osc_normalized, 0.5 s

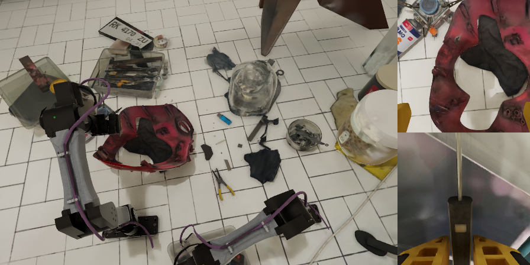R -138 34 48, 0 -2 -100, 67 -74 2, 16. L 274 359 310, 46 1 -89, 3 -100 0, 93. Camera -164 49 984, 50 -2 -87, -7 -100 -2

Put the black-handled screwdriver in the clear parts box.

[-0.006, -0.003, -0.003, 0.000, 0.000, 0.000, 0.80, 0.000, 0.000, 0.000, 0.000, 0.000, 0.000, -1.00]
